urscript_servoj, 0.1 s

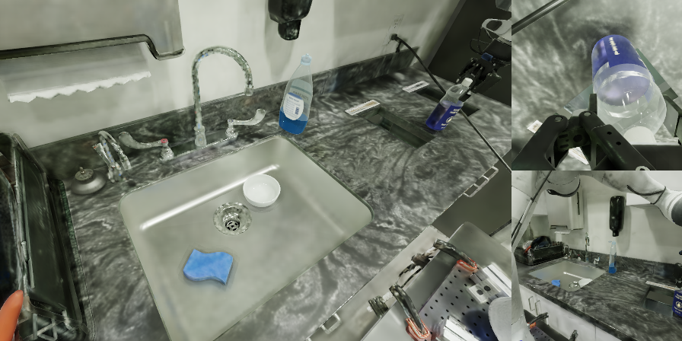R joints -19 28 -37 -99 33 115 -115, 444 -471 147, 16 15 -98, -70 72 0, 61. Camera 253 535 492, 54 -46 -70, -59 -80 8
servoj([-0.3314, 0.4817, -0.6536, -1.7269, 0.5782, 2.0052, -2.0074])
rq_move(77)

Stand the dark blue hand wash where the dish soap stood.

servoj([-0.3269, 0.4643, -0.6630, -1.7197, 0.5498, 1.9770, -1.9964])
rq_move(194)
